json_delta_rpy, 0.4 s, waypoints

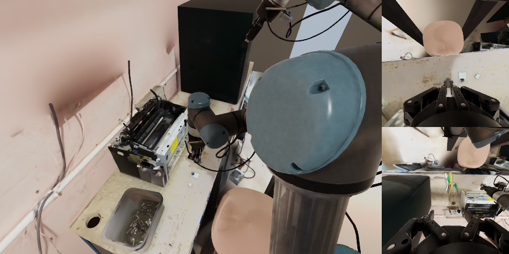R 365 -356 426, 46 0 -89, -1 100 0, 87. L 436 -3 39, 0 0 -100, 10 100 0, 12. Camera 267 509 711, 27 -69 -67, -93 -36 0

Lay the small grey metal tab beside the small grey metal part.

{"right": {"grip": 1.00}, "left": {"position": {"x": -2.1, "y": -2.9, "z": -23.5}, "rotation": {"roll": 0.4, "pitch": 0.0, "yaw": -0.1}, "grip": 0.28}}
